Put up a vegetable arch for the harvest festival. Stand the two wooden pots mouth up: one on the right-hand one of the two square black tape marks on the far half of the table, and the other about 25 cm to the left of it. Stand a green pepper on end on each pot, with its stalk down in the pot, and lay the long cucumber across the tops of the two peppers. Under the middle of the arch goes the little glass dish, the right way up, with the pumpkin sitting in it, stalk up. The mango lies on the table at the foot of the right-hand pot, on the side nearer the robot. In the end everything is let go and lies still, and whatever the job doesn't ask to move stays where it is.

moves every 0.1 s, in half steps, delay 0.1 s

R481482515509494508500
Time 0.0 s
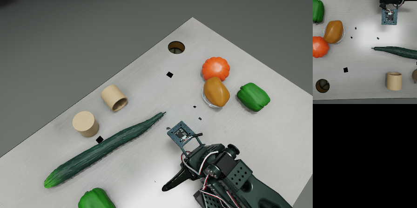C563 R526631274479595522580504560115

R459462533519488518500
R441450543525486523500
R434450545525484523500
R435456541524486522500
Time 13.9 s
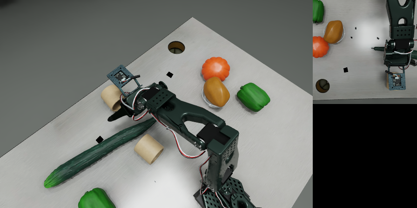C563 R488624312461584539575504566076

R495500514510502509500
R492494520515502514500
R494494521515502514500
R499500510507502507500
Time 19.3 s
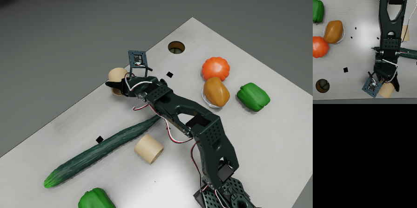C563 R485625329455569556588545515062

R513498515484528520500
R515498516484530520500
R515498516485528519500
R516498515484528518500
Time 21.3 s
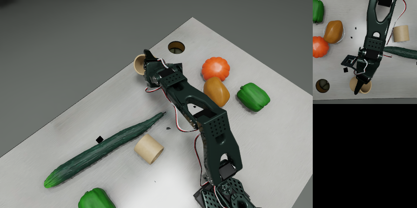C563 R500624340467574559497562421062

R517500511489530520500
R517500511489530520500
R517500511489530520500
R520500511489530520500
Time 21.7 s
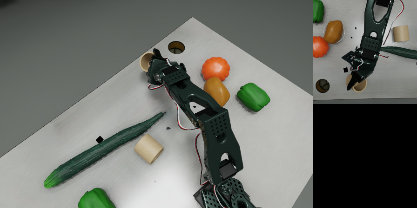C563 R503624341469574560470552420062

R519500509488532522500
R519502509488532522500
R517502508489530520500
R519502509489530520500
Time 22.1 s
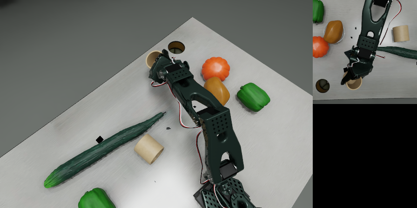C563 R507624342472575560445539426062

R519504509489530520500
R517502508489530520500
R519504506489530520500
R519506506489532520500
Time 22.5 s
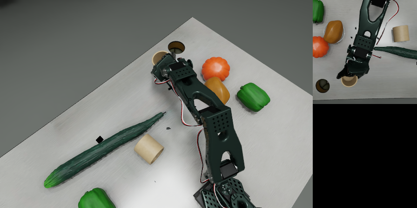C563 R510625343474576560425523439062

R519508506489532520500
R517514508492530520500
R517516508492530520500
R514524505494524516500
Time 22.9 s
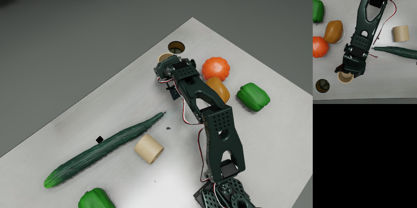C563 R513627344477577559410507457062

R513528504496516510500
R510526501496512507500
R507520501496508504500
R504516501
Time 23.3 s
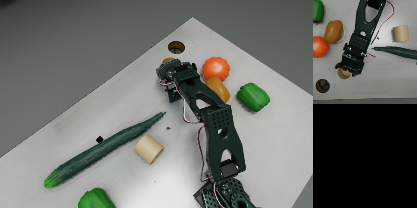C563 R515631344478577560406501465062

R504516501
R504516501500504503500
R504518501
R503520500
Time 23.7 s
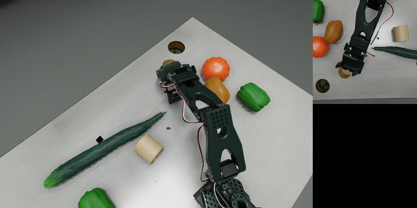C563 R515633345478576561406500466062

R504516498
R504508501
R504508498
R504506498
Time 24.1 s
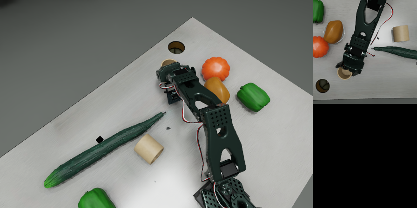C563 R514633345477575562406500466062

R504506498
R504508498
R504506498
R503506500
R503506500
R504504498
R501504499
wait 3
R503502500499500499519
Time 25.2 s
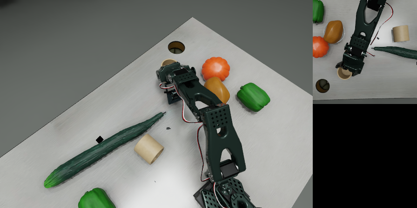C563 R515633345477575562406499466062

R500502500499500499519
R499496501501500501513
R496492502
R496494502
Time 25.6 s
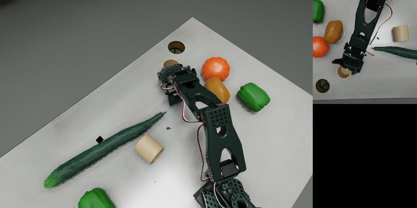C563 R516636345479577560405499467080

R496496502
R496496502
R487496496500496500500
R479496494500492500500
R482466487501494501500
R492434482
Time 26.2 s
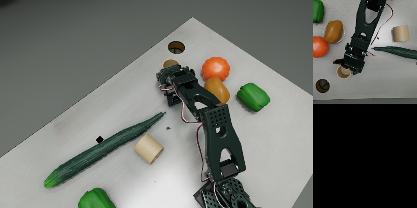C563 R514633344477576561406499465080

R486424462499492501500
R472430442496488502500
R463452434493486502500
R465472438493486502500
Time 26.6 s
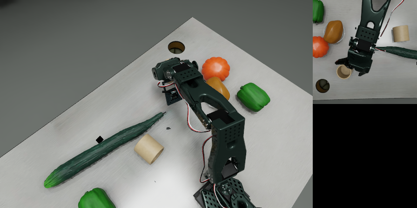C563 R509617335471575559409497459080

R465482438492486500500
R469482436493486502500
R473488432492486500500
R476490432492486500500
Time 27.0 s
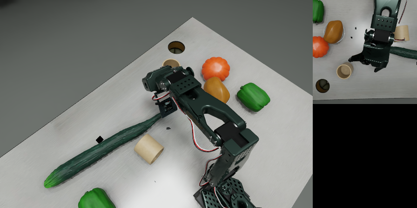C563 R503614321465579551413493451080

R482492429492484500500
R487496428492484500500
R490498428492484500500
R496502425490484499500
